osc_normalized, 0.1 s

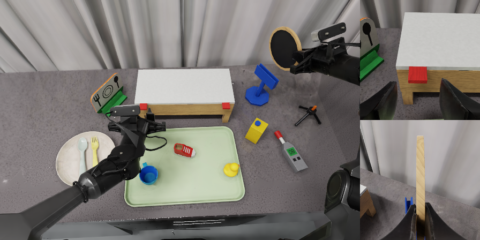R 506 -352 269, 83 32 -46, 39 -92 7, 7. L 382 114 148, 89 -1 -47, -1 -100 0, 43. Camera 4 -2 722, 53 0 -85, -2 -100 -1

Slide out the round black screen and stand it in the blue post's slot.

[0.012, -0.009, -0.015, -0.014, 0.001, 0.019, 1.00, 0.000, 0.000, 0.000, 0.000, 0.000, 0.000, 0.13]
